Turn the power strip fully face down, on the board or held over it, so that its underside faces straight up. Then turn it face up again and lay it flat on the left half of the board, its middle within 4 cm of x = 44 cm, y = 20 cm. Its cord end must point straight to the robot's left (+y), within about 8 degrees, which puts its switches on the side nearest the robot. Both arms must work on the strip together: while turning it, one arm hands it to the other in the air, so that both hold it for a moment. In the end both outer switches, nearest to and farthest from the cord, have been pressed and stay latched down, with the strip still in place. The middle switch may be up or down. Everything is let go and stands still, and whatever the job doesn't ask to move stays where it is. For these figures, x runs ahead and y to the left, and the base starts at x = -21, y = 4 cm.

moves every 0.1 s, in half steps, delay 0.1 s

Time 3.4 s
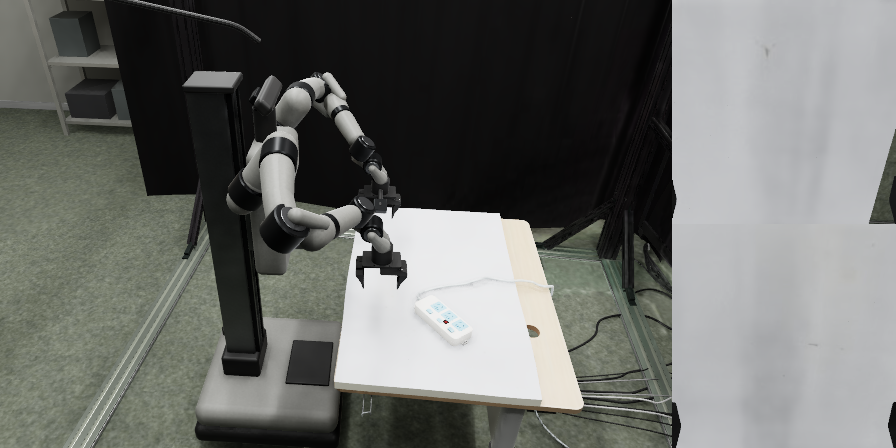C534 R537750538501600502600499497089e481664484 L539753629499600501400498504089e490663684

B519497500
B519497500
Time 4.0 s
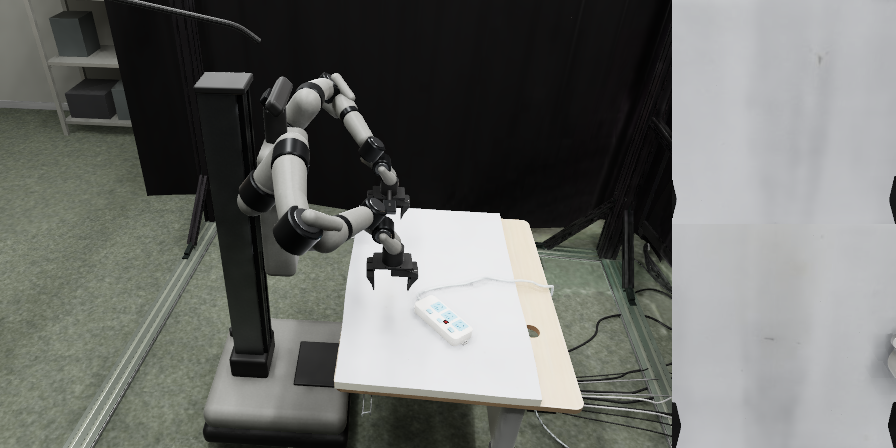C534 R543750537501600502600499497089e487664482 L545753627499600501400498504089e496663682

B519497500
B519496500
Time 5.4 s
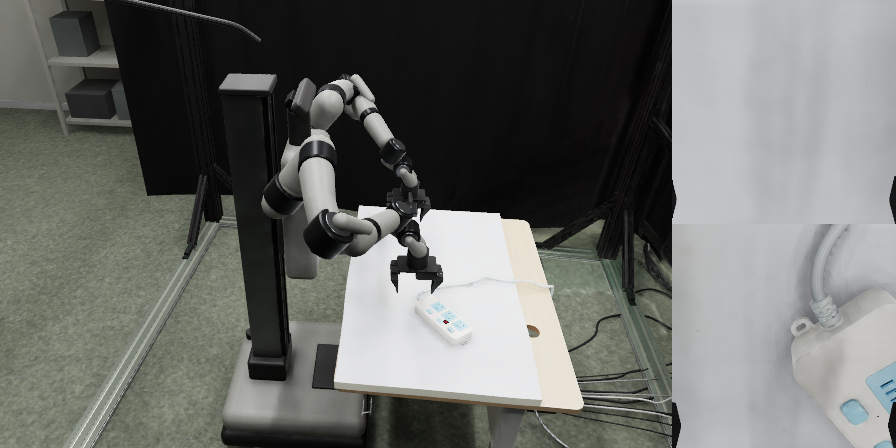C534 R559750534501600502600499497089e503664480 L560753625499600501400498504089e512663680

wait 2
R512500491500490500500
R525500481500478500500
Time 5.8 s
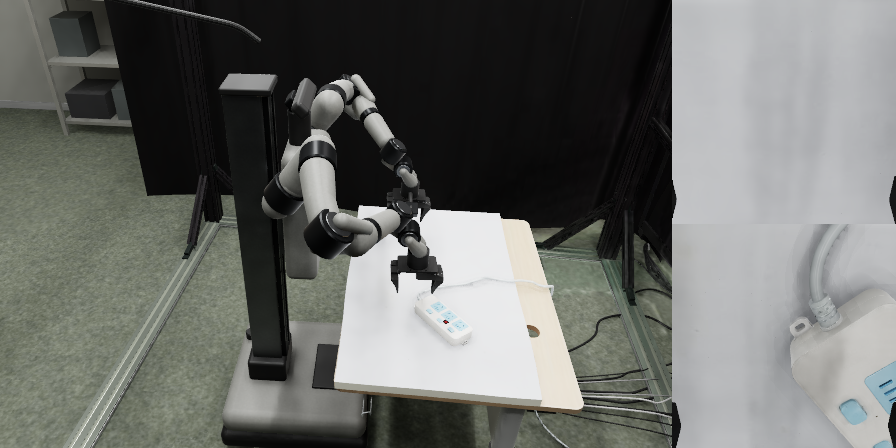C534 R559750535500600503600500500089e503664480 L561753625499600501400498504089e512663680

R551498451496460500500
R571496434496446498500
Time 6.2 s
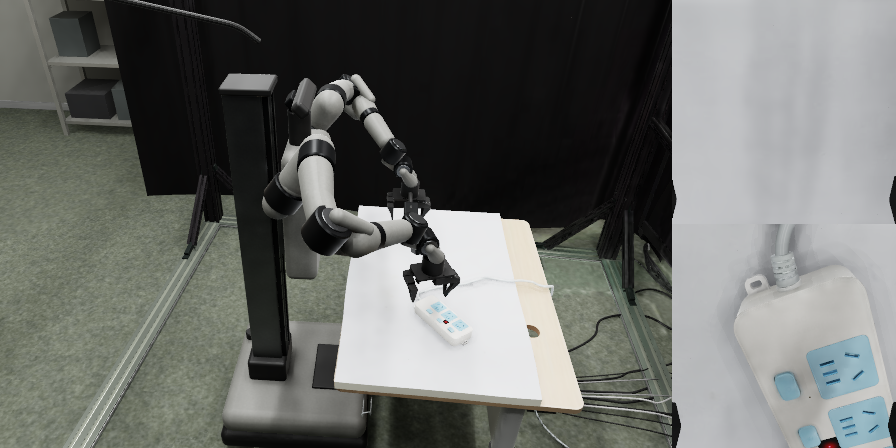C534 R572750525501600502593499536089e502662479 L561753625499600501400498504089e512663680

R555502447496456500500e520504507
R531506472498468502500e520506507
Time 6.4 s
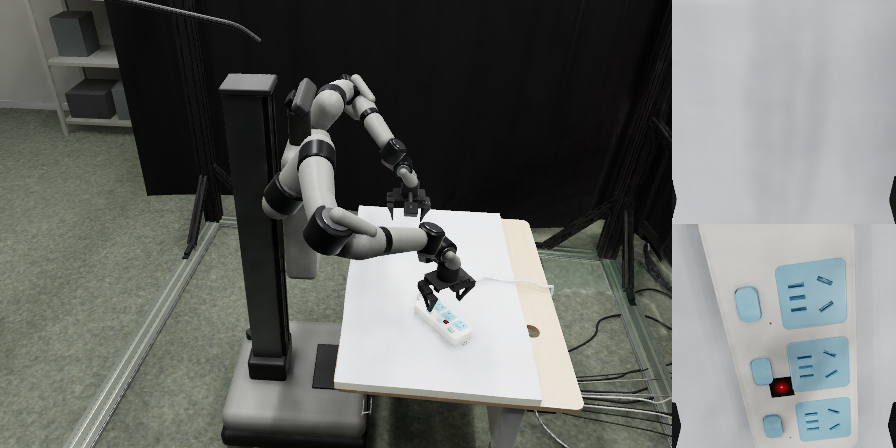C534 R579750517501600500587499550089e503662480 L561753625499600501400498504089e512663680

R514502495500482502500
R510496499
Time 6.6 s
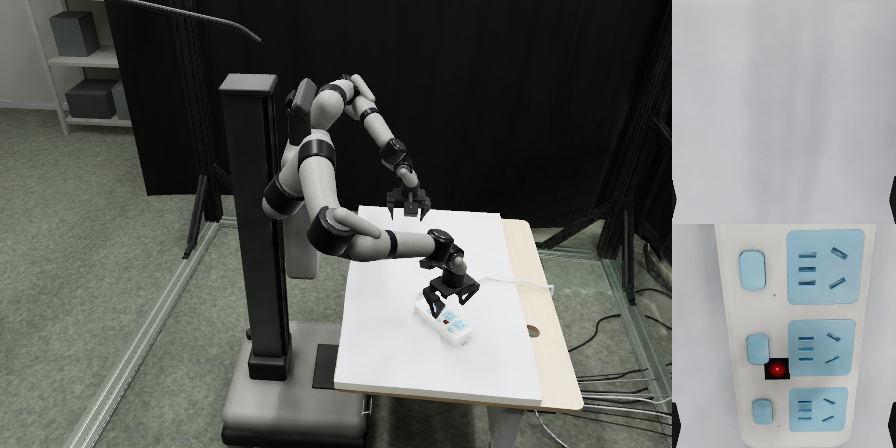C534 R579750517500600501582500557089e505662480 L561753625499600501400498504089e512663680

hold
hold
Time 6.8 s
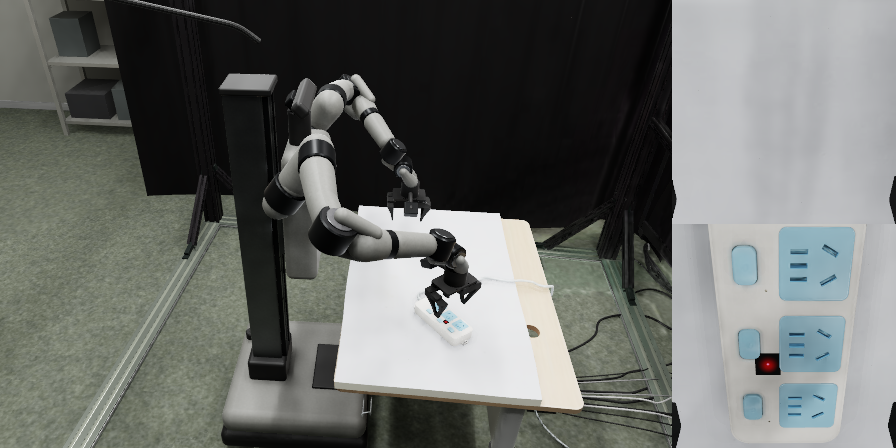C534 R580750517500600501582499557089e505663480 L561753625499600501400498504089e512663680

hold
R504528496
R506554496
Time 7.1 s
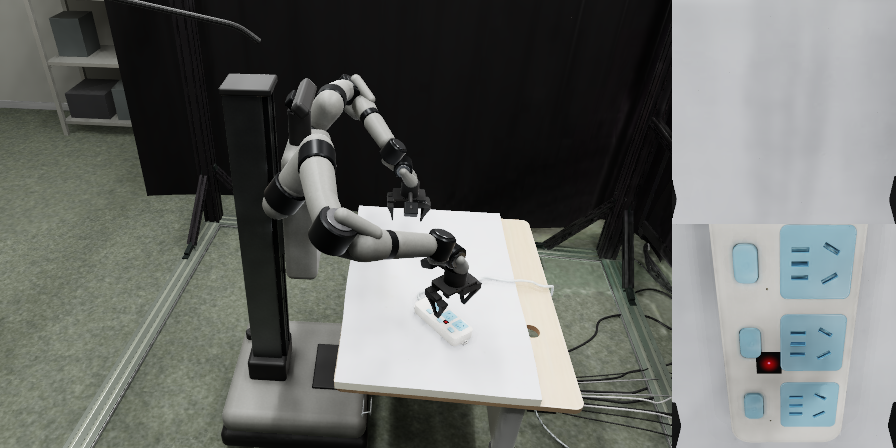C534 R580751516500600499582500557089e506664480 L561753625499600501400498504089e512663680

R500574500
R498578506
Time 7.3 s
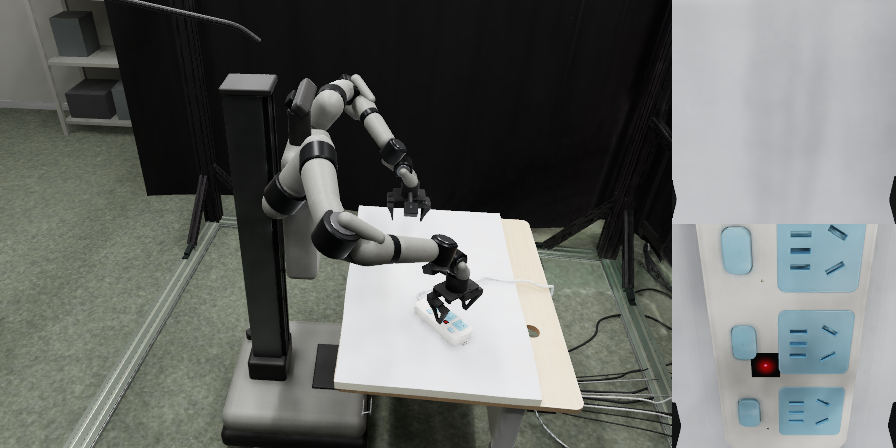C534 R581758516500600499582500557089e507667481 L561753625499600501400498504089e512663680

R496558506
R496538506
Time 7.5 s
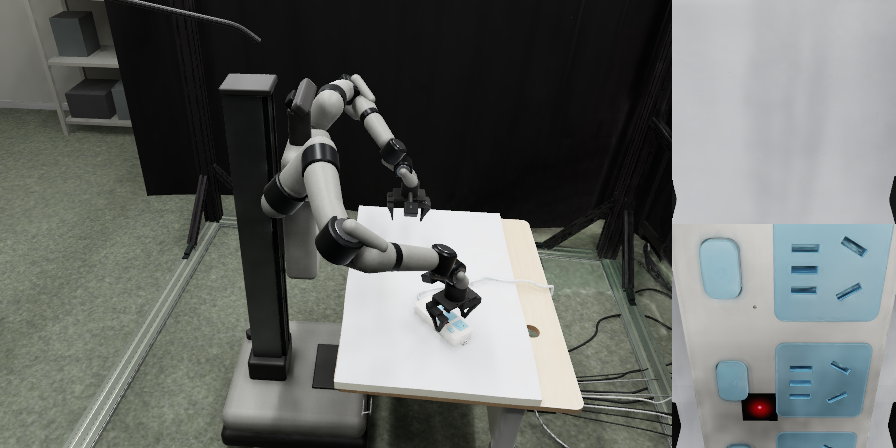C534 R581763516500600499582501557089e509669481 L561753625499600501400498504089e512663680

R500518502
R502506500
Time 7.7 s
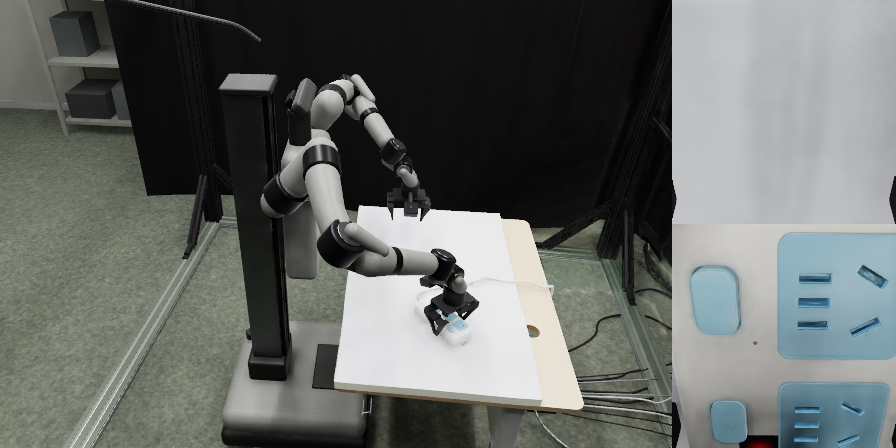C534 R580766516499600500582501558089e509671481 L561753625499600501400498504089e512663680

hold
hold
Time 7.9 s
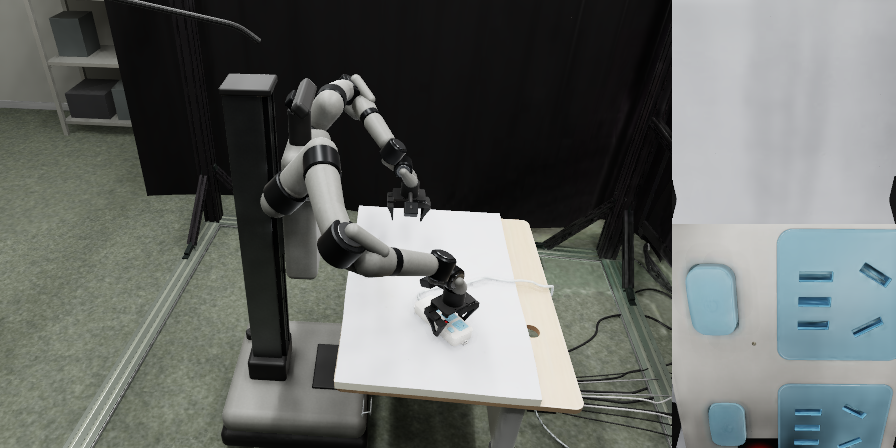C534 R580766516499600500582501557089e509671481 L561753625499600501400498504089e512663680

hold
R502502502500502498461
R502502500500502500461
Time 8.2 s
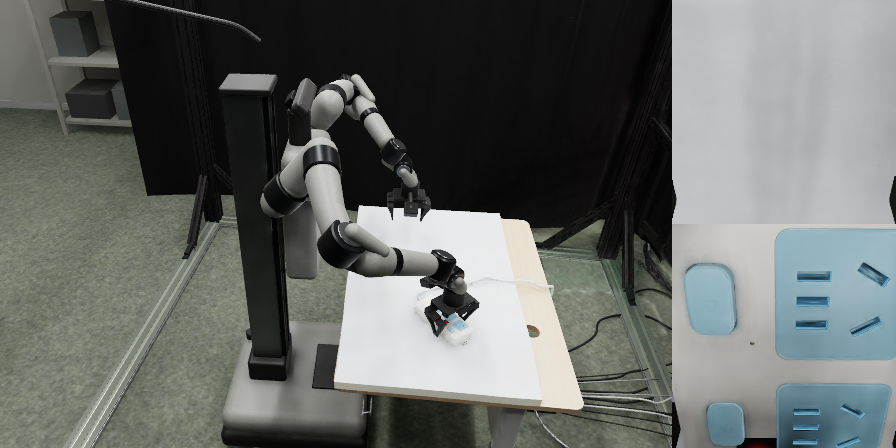C534 R581766516500600500582500557082e509671481 L561753625499600501400498504089e512663680

R500502502500500500475
R498502504500500500482
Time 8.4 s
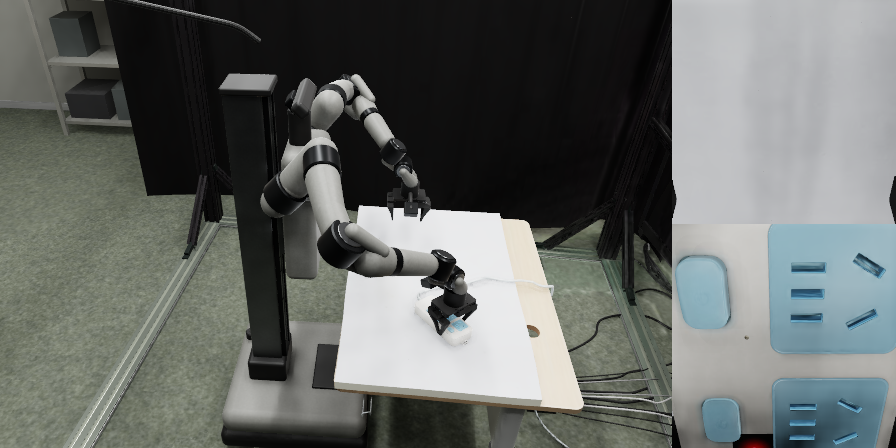C534 R581766516500600499582500557069e509672481 L561753625499600501400498504089e512663680

R498502502500500500482
R498502502500500500482
R498496500 L502496496496500500500
R498490500 L504490492490500501500
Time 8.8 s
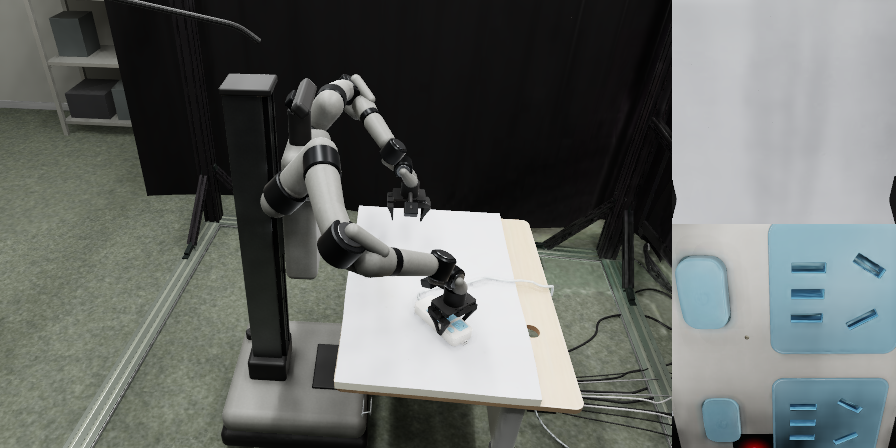C534 R581766516500600499582500557069e509672481 L561753624498600501400498504089e512663680

R498472504508504504490 L507478482478500501500
R496458508518506505490 L509470475468500500500
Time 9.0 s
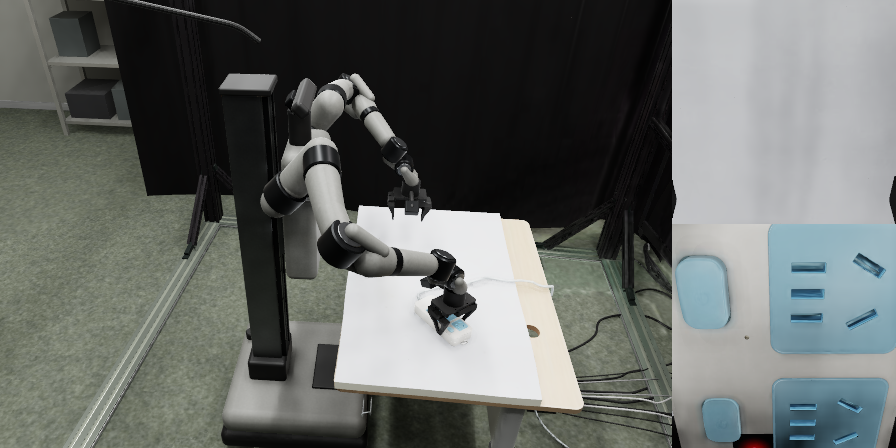C534 R580766517499600502583500556069e509671481 L561750622498600493400498504089e510662680

R501438514532510508490 L514460463456498500500e468458506
R503424518543516510490 L514454455450498503500e470458502
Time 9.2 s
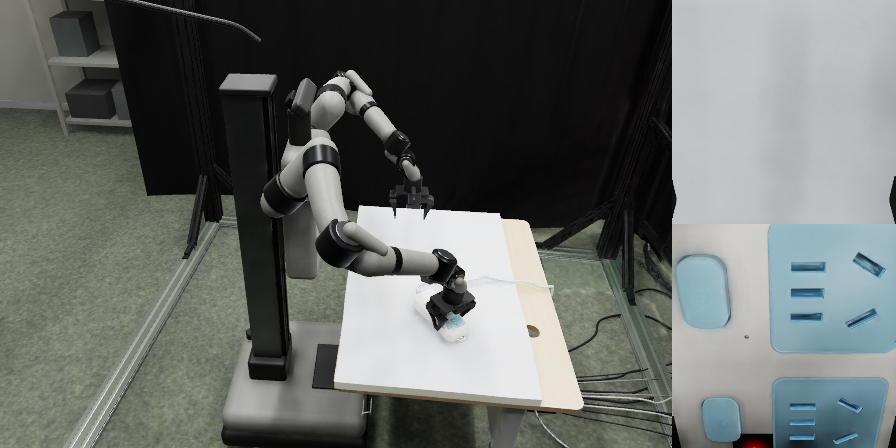C534 R579761520495599514585496553069e508670480 L561747617496597477400497506089e507659681

R501426526551520513490 L527444448448498501500
R494434532555520515490 L531442440444498499500
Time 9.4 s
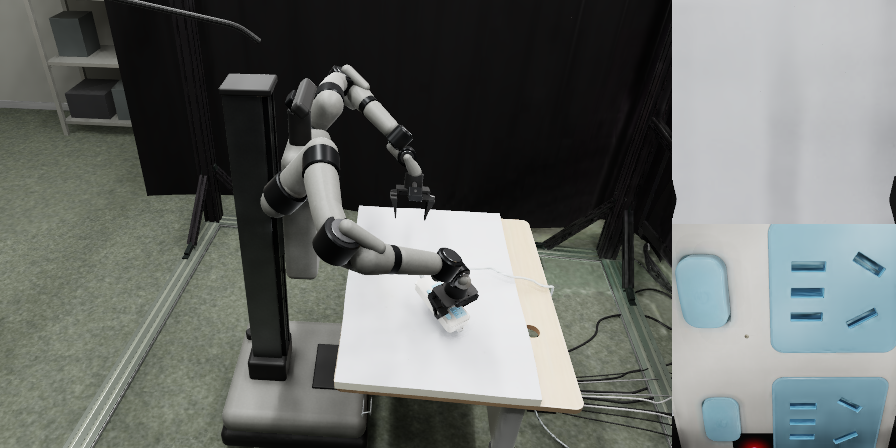C534 R580753523493594532588491546069e506668480 L564741611495591459400498506089e505656681

R491446547557520515490 L524450431442498501500
R485454555557518517490 L518460429442496503500
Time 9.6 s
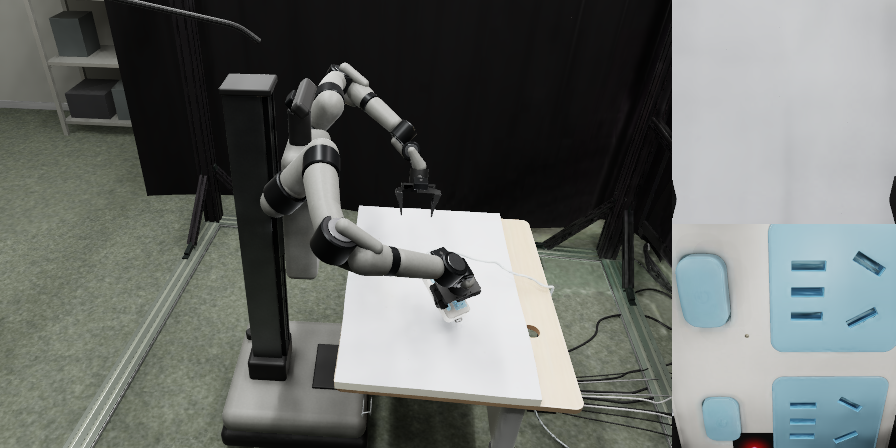C534 R579747528491585551592488537069e505668479 L566735604495580440400499506089e505657682

R485458561559518517490 L518464423442498503500
R489458563559520515490 L518468419442498503500
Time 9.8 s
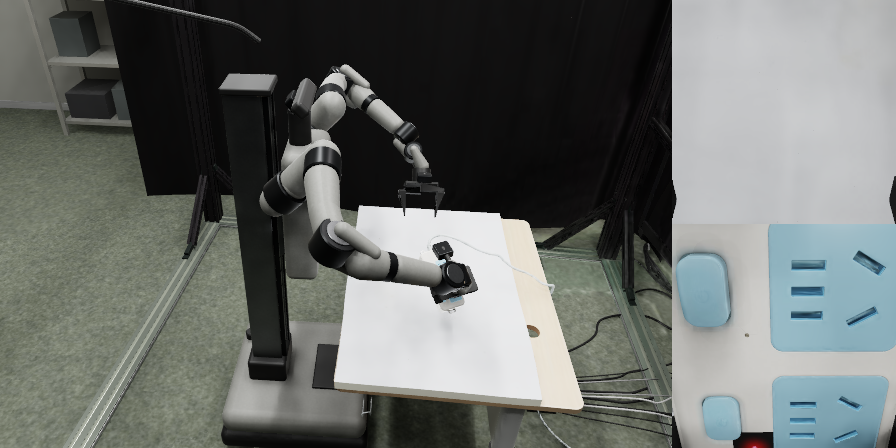C534 R577744535489572569595487528069e505670478 L568731596495566425400499506089e506660682

R489462563559522515490 L515474413442498503500
R489466565561520513490 L513476411442500503500
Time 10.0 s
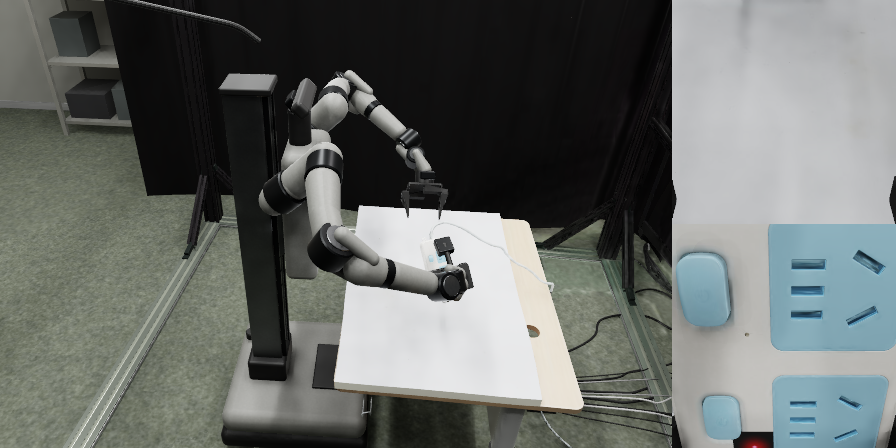C534 R576741540490560579597488521069e504672478 L569728590495554416400500505089e509664682

R489470565561520513490 L511482415442500503500
R488474569561520515490 L512484419442498503500
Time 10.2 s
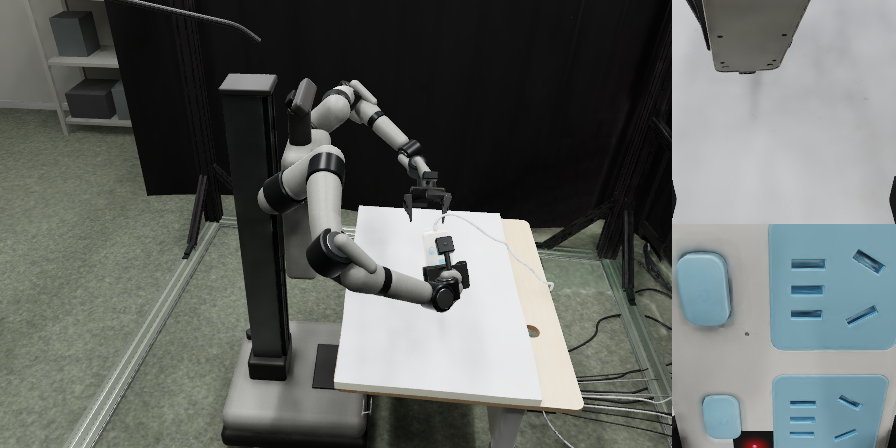C534 R575738546496537593599491508069e504677478 L571725579494531405400500506089e513674681

R489474565555516513490 L508492433450498505500
R493472554551514509490 L507492446458500504500
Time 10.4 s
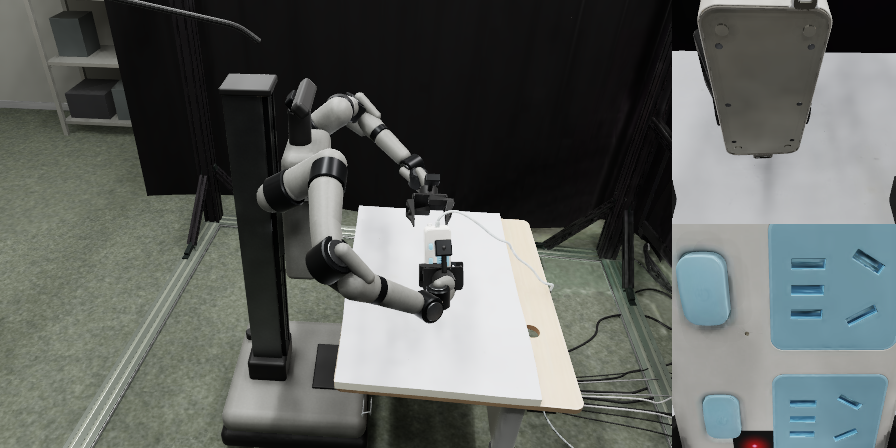C534 R573738553500519598600497500069e503682478 L571724572494513401400500506089e516683679

R498476536536510506490 L506494466472500502500
R501478524524506503490 L503494478482500501500
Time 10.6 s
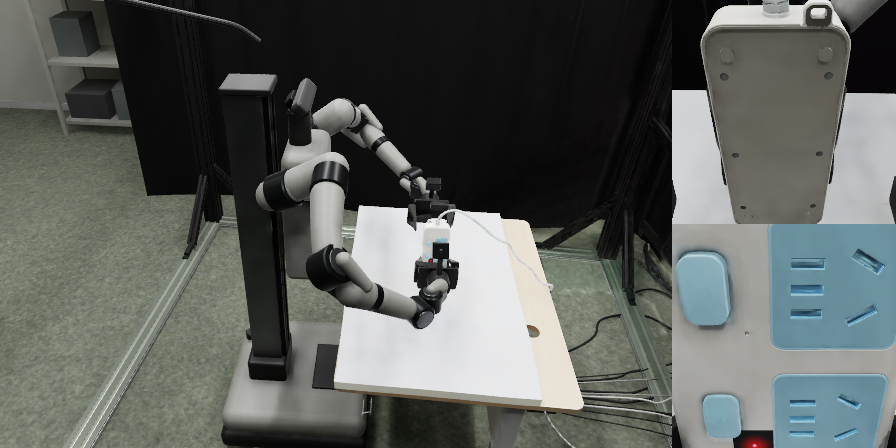C534 R573737556503509600600500497069e503686479 L572724569495505400400500505089e518689677

R503480514512502497490 L501496490492500500500e508508492
R502482506506502496490 L504498498
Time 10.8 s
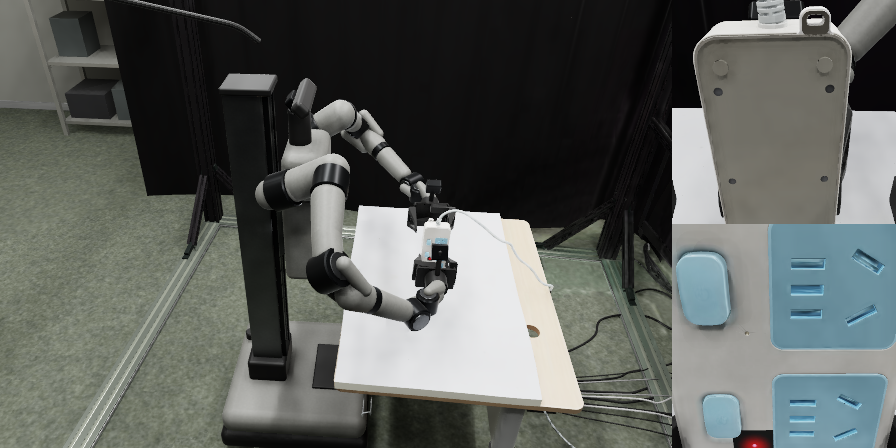C534 R572737557505502600600502495069e503688479 L572724567495499400400500505089e519691676

R504482504
R502484502
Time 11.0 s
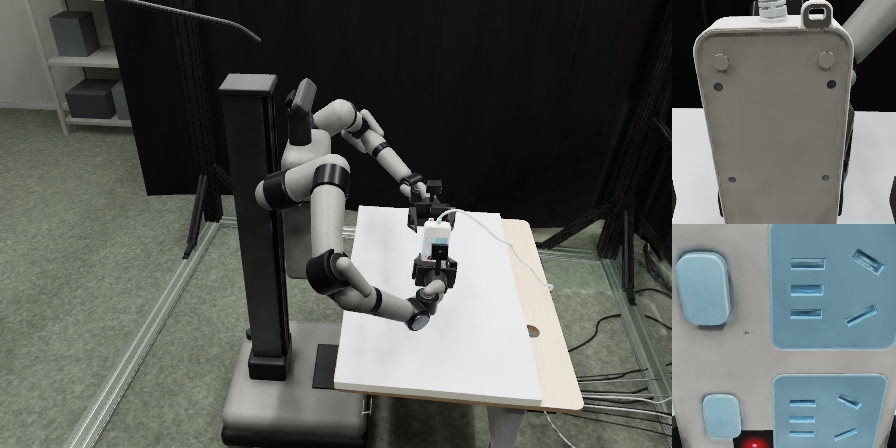C534 R573736558506502600600502494069e503688479 L572724567495500400400500505089e519691676

R502484500
R502484500
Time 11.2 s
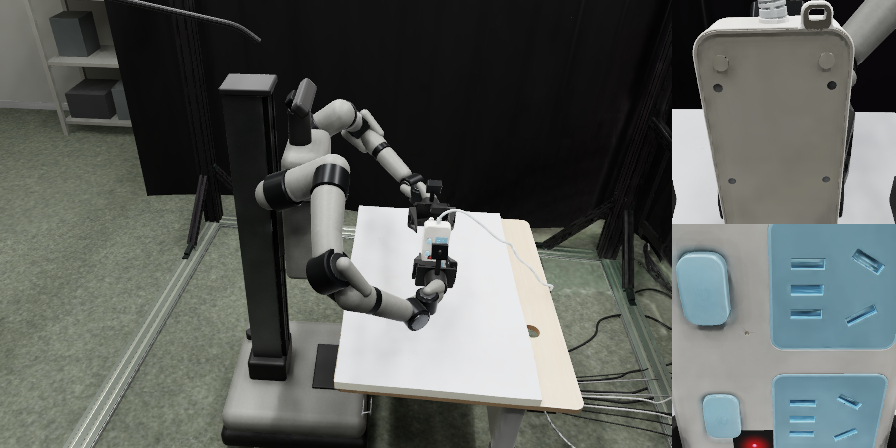C534 R573736558506501600600502494069e503688479 L572724567495499400400500505089e519691676

R502488502
R504492500
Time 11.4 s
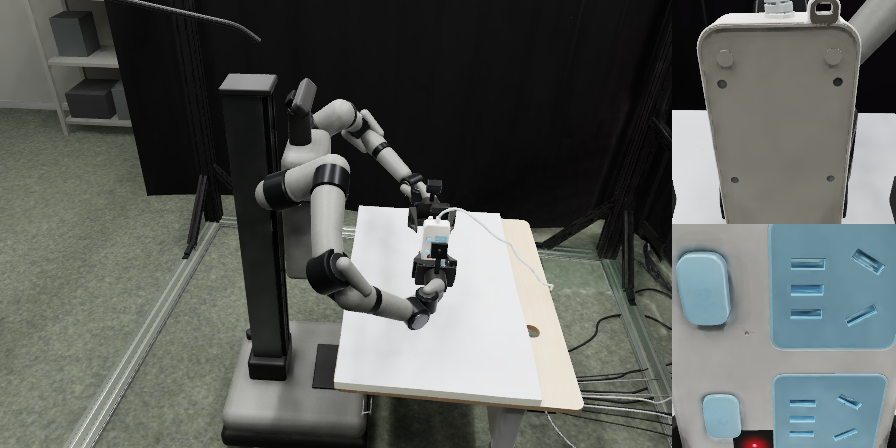C534 R572735558506501600600501494069e503688479 L572724567495499400400500505089e519691676

R504492498
R502494498
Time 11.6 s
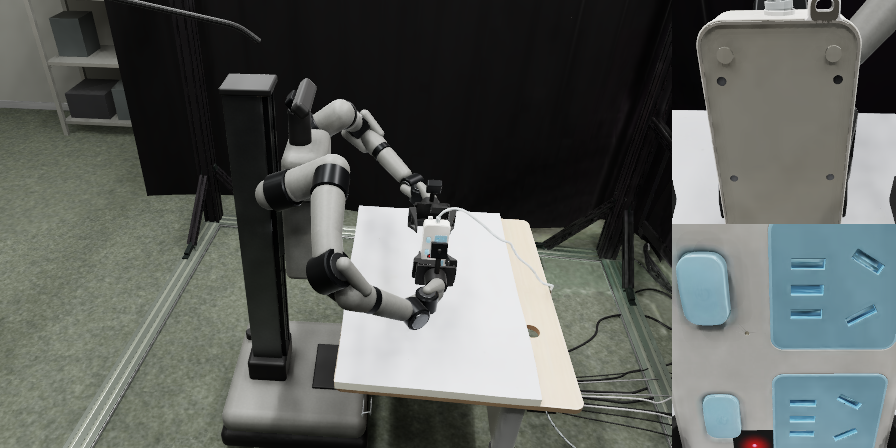C534 R573735558506501600600501494069e503688479 L572724567495499400400500505089e519691676

R502496500
hold
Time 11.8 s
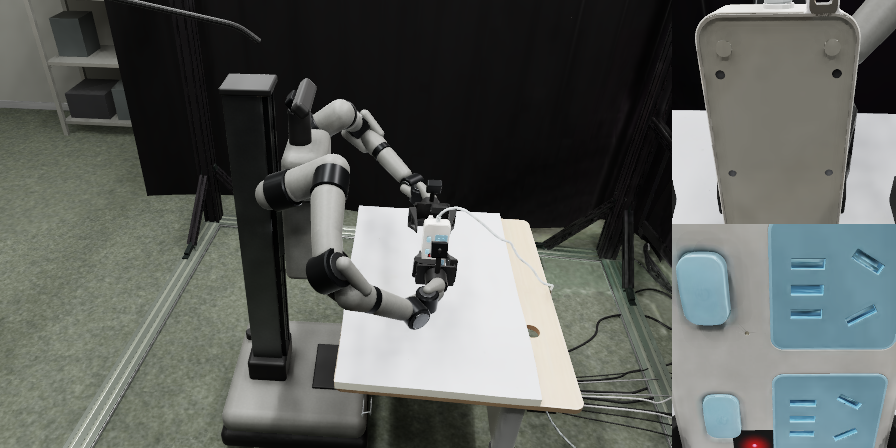C534 R573735558506500600600501494069e503688479 L572724567495499400400500505089e519691676

hold
L501496480
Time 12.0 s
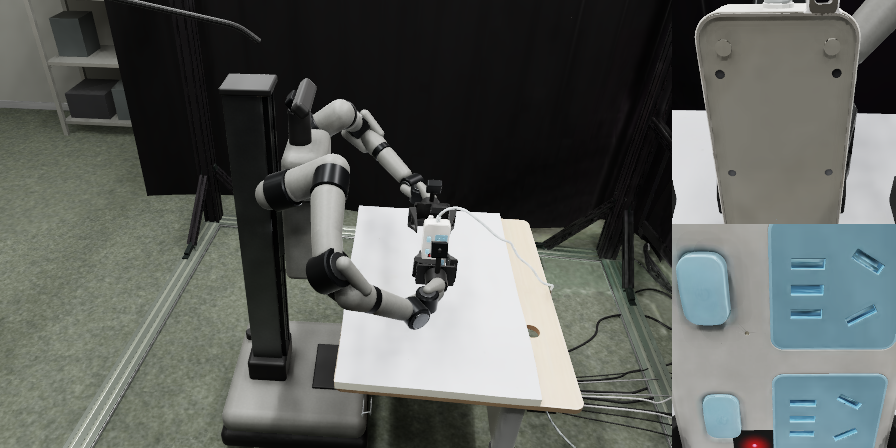C534 R573735558506500600600501494069e503688479 L572724567495499400400500505089e519691676

L500492460500502502500
L497494444
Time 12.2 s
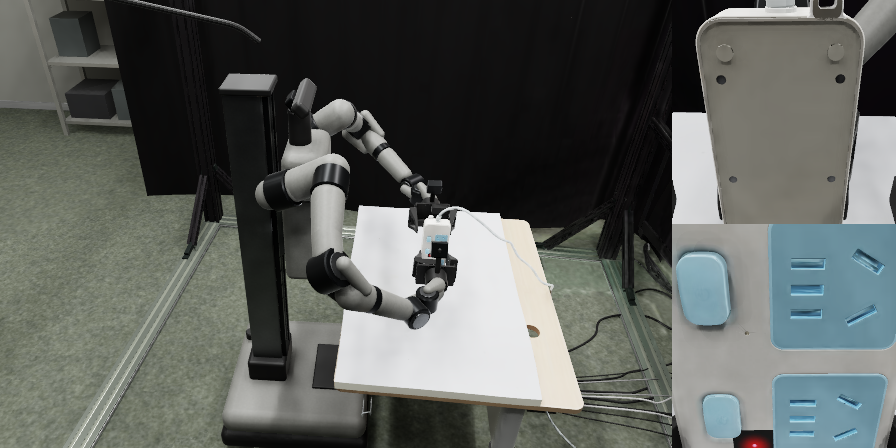C534 R573734558506500600600500494069e503688479 L573723564495499400400499505089e520693674

L497496442
L496502456
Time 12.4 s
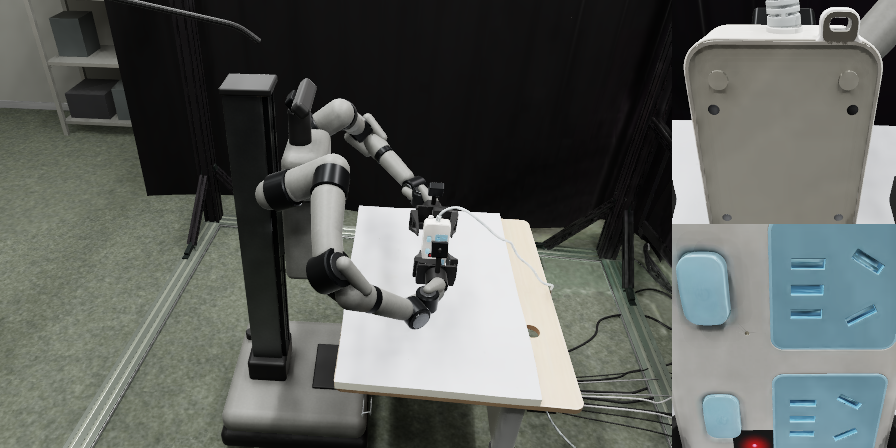C534 R573734558506500600600500494069e503688479 L572722558494498400400498506089e522695672

L499502472
L501504488
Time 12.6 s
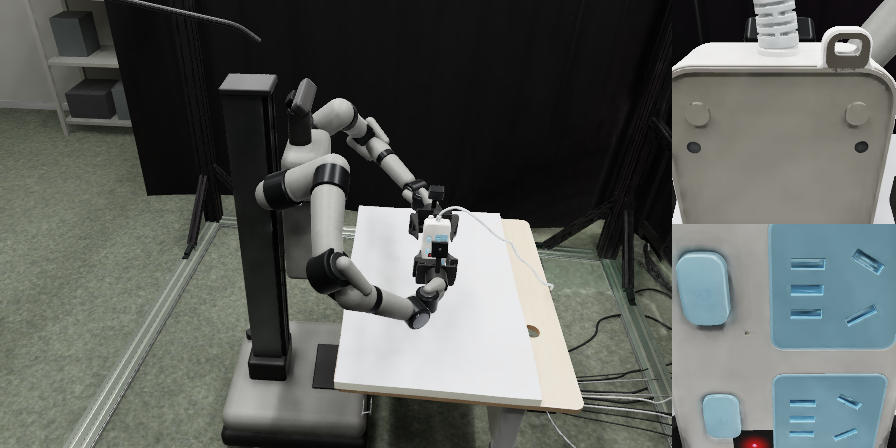C534 R573734558506500600600500494069e503688479 L572721554494497400400499506089e524696671

L502506496
L500506500
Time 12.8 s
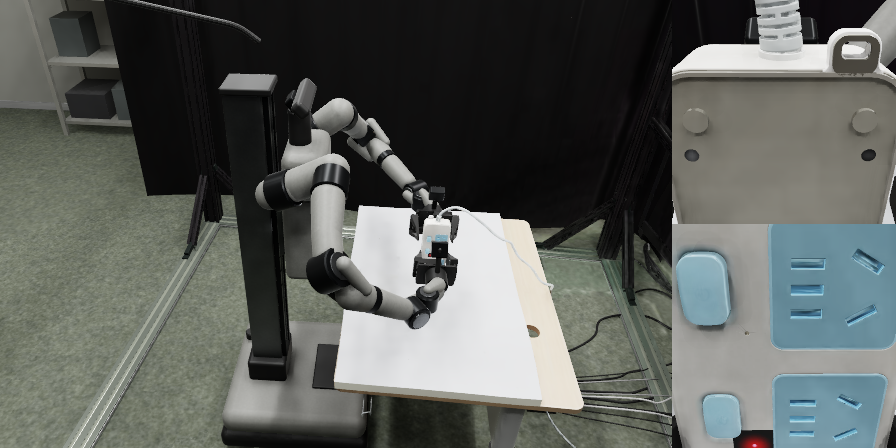C534 R573734558506500600600500494069e503688479 L572721554494498400400499506089e524696670

L500506500
L500506500
L500506500
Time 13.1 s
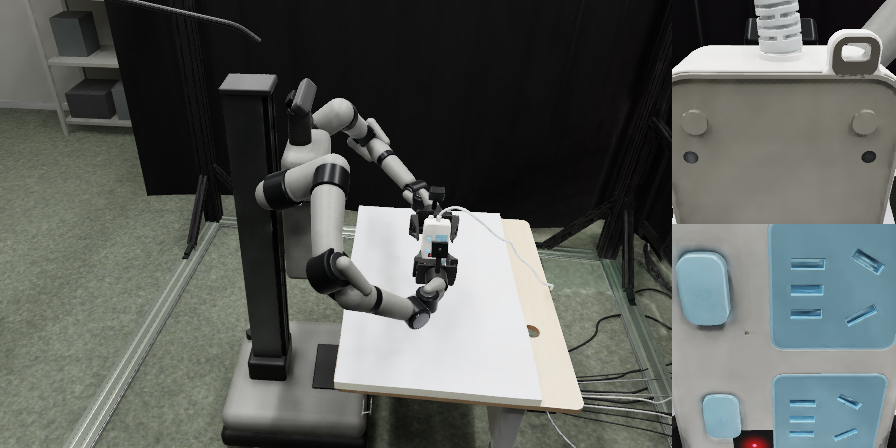C534 R573734558506500600600500494069e503688479 L572722554494498400400499506089e524696670

hold
L500502500500500500461
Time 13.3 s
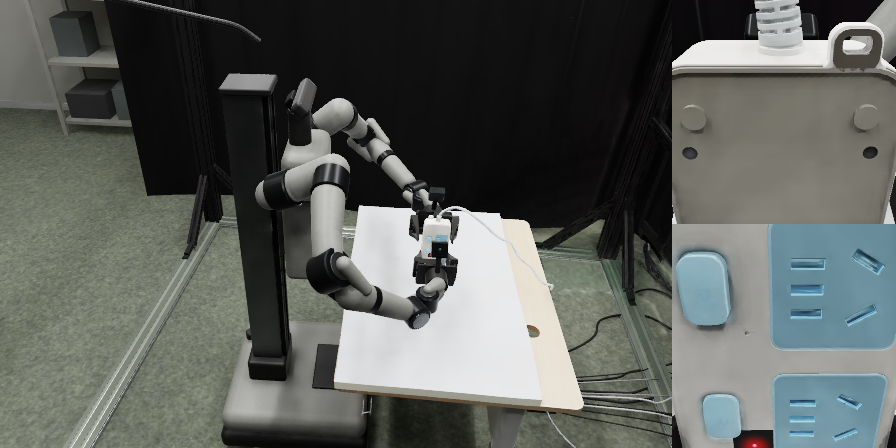C534 R573734558506501600600500494069e503688479 L572722554494498400400499506089e524696670

L500502500500500500461
L500502500500500500475
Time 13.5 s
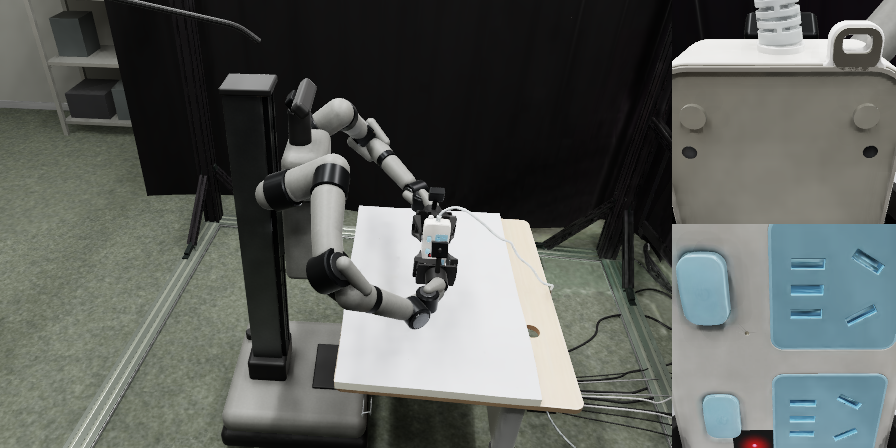C534 R573734558506501600600500494069e503688479 L572722554494499400400499506069e524696670

L500500500500500500481
L500500500500500500481
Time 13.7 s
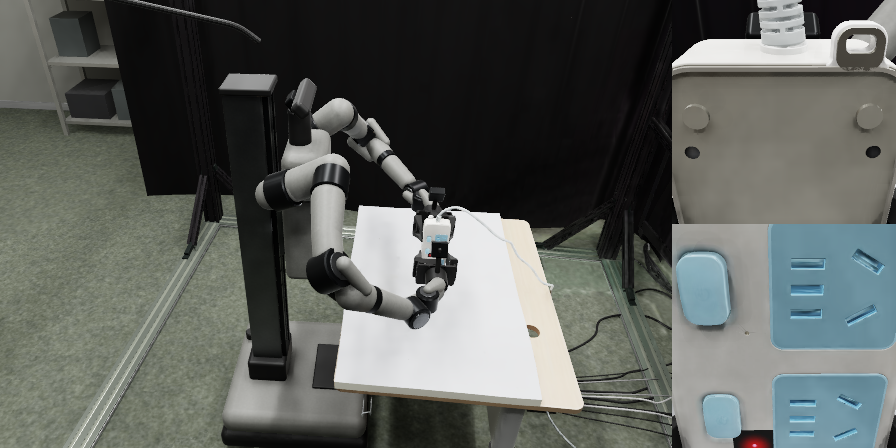C534 R573734558506501600600500494069e503688479 L572722554494499400400499506069e524696670

L500500500500500500481
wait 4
R500500500500500500522
R500500500500500500522
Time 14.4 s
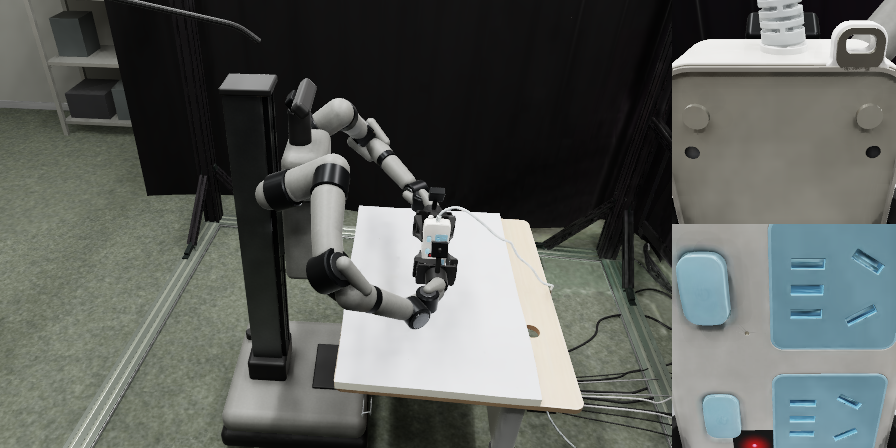C534 R573734558506501600600500494072e503688479 L572722554494499400400499506069e524696670

R500502498500500500518
R498506498 L500494500
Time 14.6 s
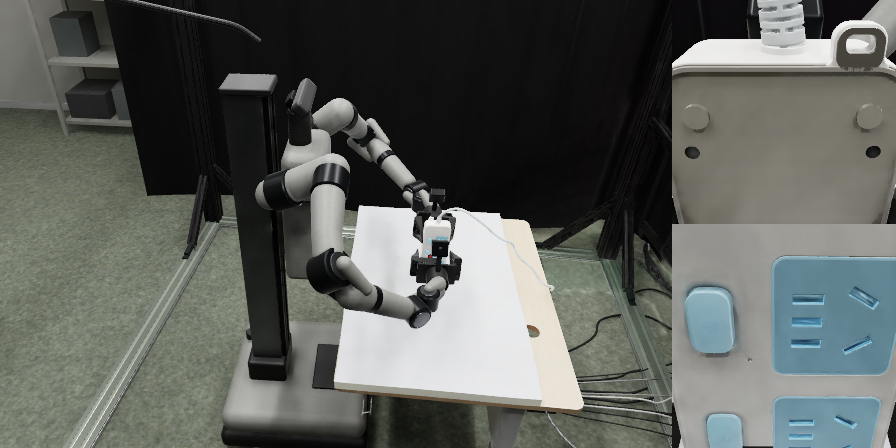C534 R573734558506500600600500494089e503688479 L573724555495500400400498505069e524697670

R498506498 L500492498
R498506498 L500492498
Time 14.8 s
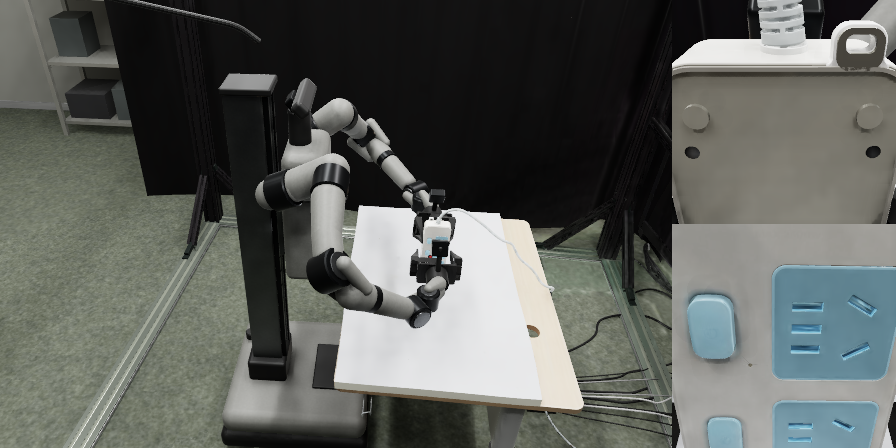C534 R573734558506500600600500494089e503688479 L573724555495500400400498505069e524697670

R498504498 L498494498
R498504494 L498496504504500500490
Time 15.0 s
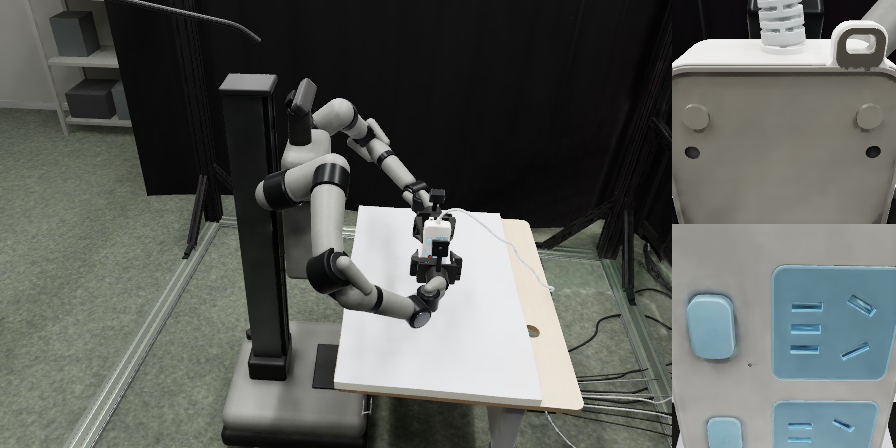C534 R573734558506500600600500494089e503688479 L572724555495500400400498505069e524696670

R497502486 L501498510510500499490
R497504472 L501502524528500499490
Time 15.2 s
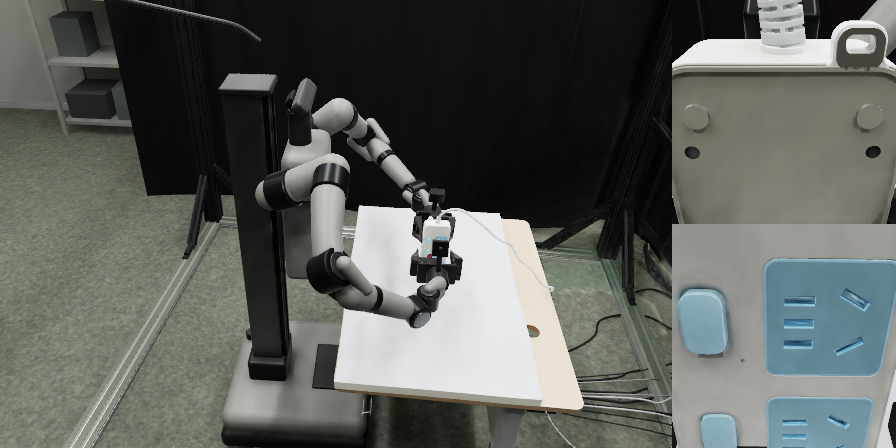C534 R573733558506500600600500494089e503688479 L572723555494502400400498506069e524694671

R496506460 L504508536540500498490
R498506454 L506506546552500495490
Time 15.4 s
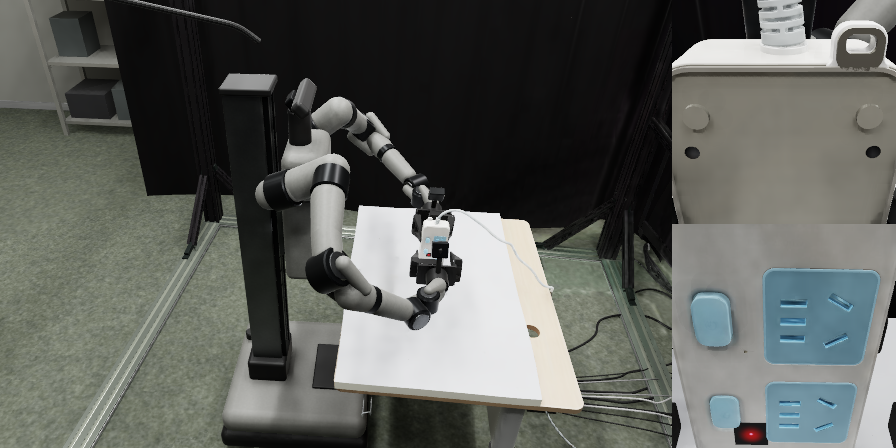C534 R573733554506500600600500494089e502687478 L571725558493516402400498506069e523688673

R498504456 L511508552560498495490
R498504466 L507506552564498493490
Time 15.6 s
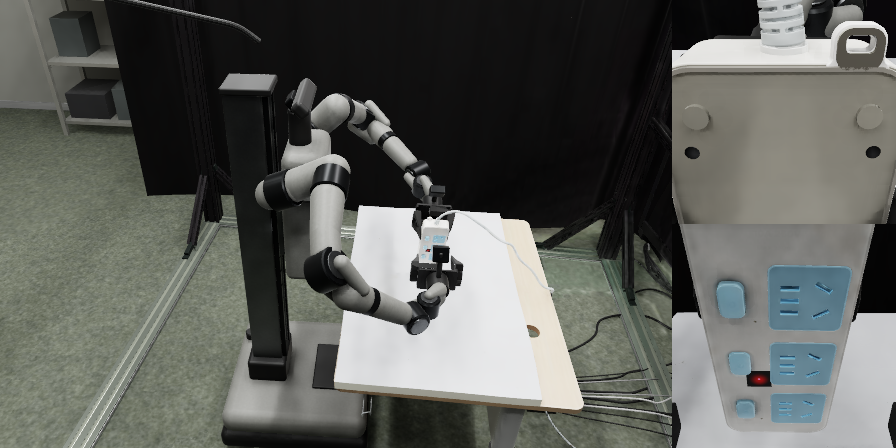C534 R573733550506500600600500494089e502686478 L572726563493537407400497506069e523678674

R497504474 L509506554564498493490
R497504486 L509506554566500493490
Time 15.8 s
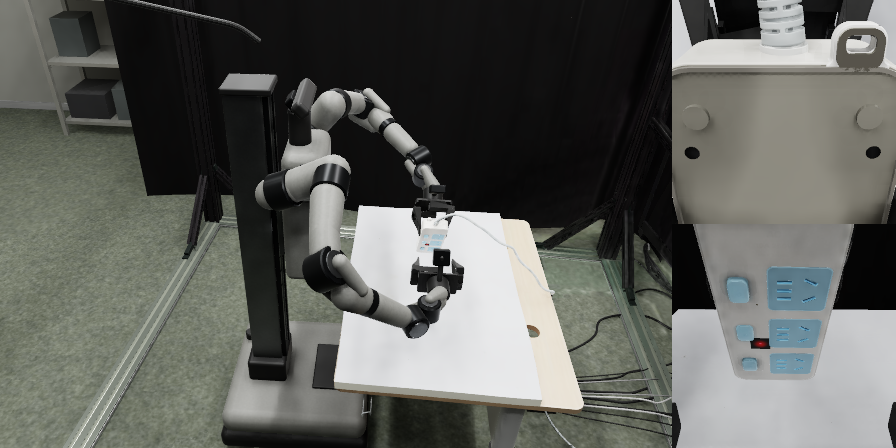C534 R573733548506500600600500494089e501686478 L572727568495557418400498505069e523670674

R500504492 L509506554566500493490
R500502496 L505504550564502495490
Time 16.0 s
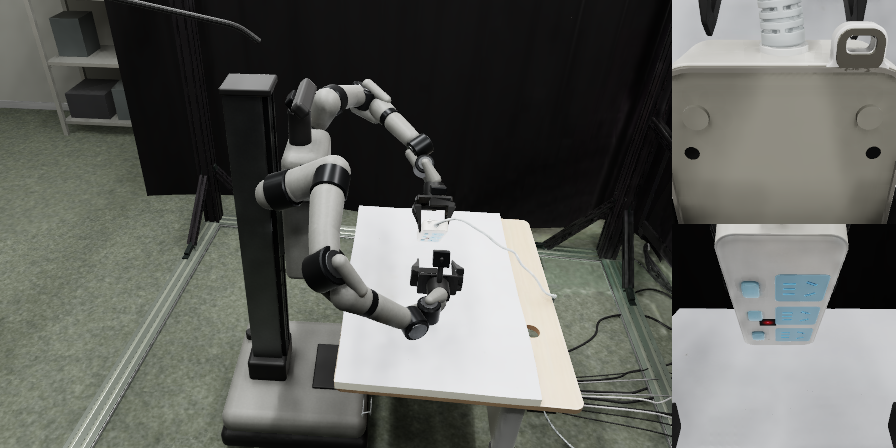C534 R573734548506500600600500494089e501686478 L573728575497575434400499503069e524663672

L502504546564502495490
R498502496 L506502542564502495490
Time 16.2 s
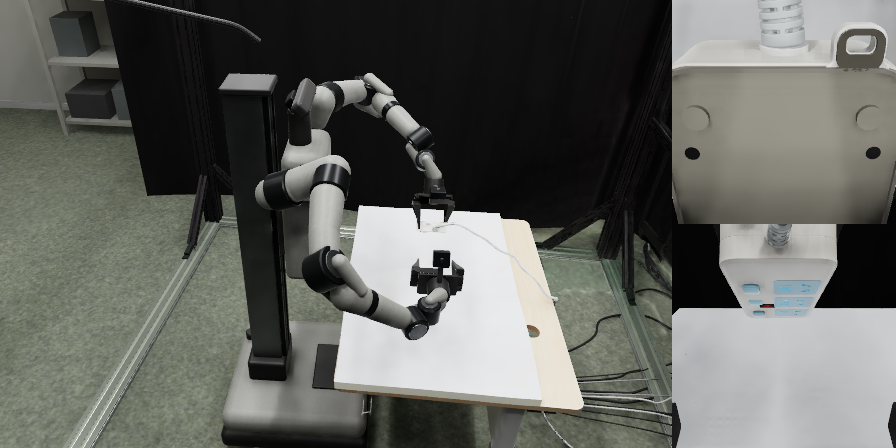C534 R573734548506500600600500494089e501686478 L572729580497588453400499504069e527658668

R498502496 L508500534564502495490
L509498522556500495490
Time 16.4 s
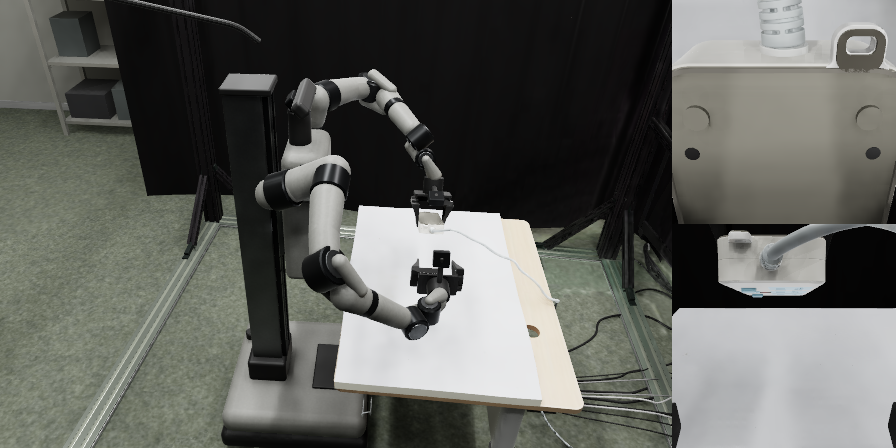C534 R573734547506500600600500494089e501686478 L573730584498597474400499505069e531654662

L507496510546500496490
L506496504532500496490
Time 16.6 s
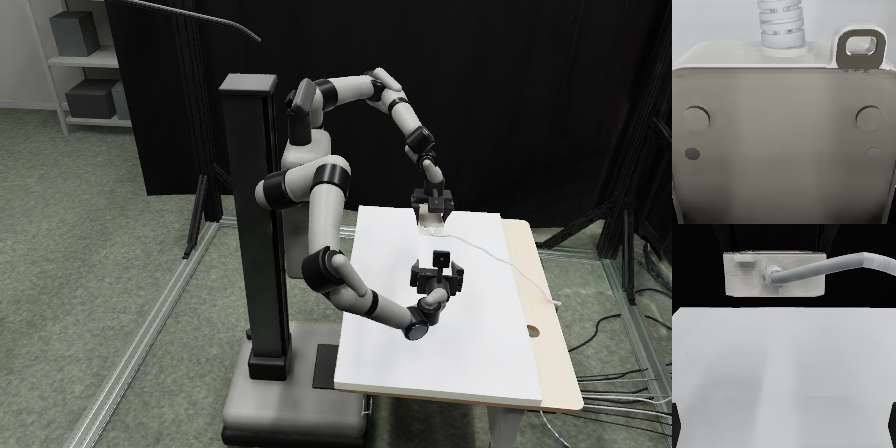C534 R573734547506500600600500494089e501686477 L572730584499599490400499506069e534651655

L506496504522498497490
L506498504510498497490
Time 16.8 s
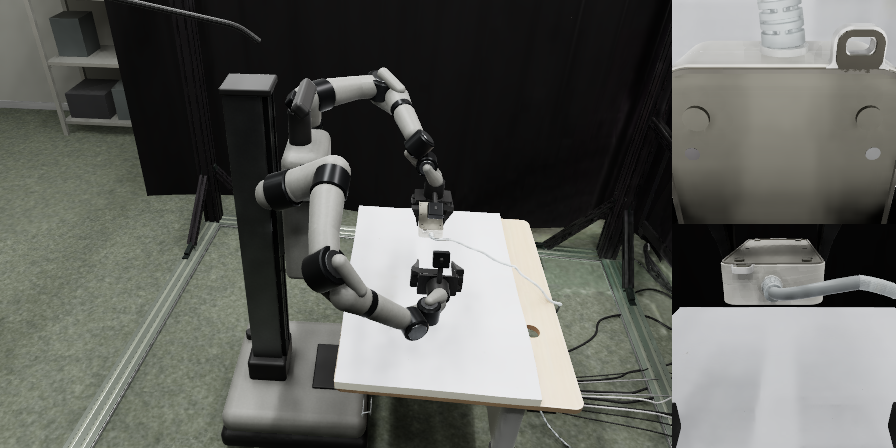C534 R573734547506500600600500494089e501686477 L572730584499600496400499507069e536650652

L506500508
L507500510
